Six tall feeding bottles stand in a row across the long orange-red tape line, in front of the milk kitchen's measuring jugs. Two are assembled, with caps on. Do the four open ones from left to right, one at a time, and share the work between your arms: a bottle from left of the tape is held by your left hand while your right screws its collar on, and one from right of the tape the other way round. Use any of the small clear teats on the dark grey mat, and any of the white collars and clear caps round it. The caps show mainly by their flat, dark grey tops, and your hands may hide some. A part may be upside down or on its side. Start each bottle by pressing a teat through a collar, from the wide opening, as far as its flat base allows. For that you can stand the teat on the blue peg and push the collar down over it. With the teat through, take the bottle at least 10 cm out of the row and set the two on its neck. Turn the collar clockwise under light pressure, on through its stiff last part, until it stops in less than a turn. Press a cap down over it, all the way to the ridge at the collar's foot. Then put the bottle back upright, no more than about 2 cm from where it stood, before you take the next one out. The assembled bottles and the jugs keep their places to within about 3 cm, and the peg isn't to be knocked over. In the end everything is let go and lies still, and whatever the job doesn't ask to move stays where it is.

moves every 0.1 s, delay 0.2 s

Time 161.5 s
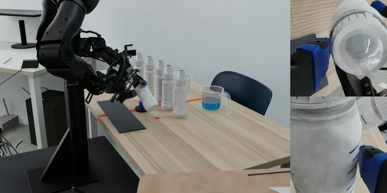C520 R496595531569530566558424472047e441547459 L488587538569543442483432429038e401562576

L501503504525528467490
L502503504525528467490
L503502504523526469490
L504501503522524471490e528488532
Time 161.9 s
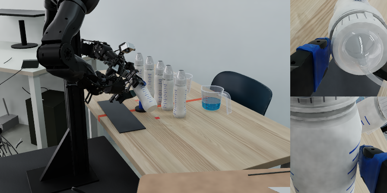C520 R496595531569530566559424473047e441547459 L488587538560533428430479432038e406560588

L504501504520522474490e528485532
L503501505519521476490
L504500505518519476490
L503500504518519476490
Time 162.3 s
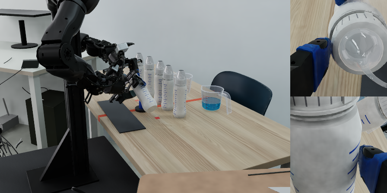C520 R496595531569530566559424473047e441547459 L488587538547533418412524459038e415557597

L504500504517519477490e526483519
L504500503517519477490e526482517
L503500505518520476490
L504500504518520476490
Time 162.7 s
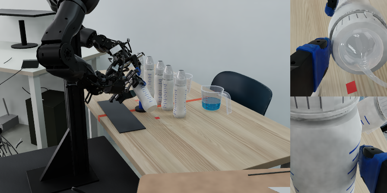C520 R496595531569530566559424473047e441547459 L488587538536538415419558492038e423552603

L504500504517519476490
L504501503518519476490
R500502499 L500500500500500500490
L500500500500500500490
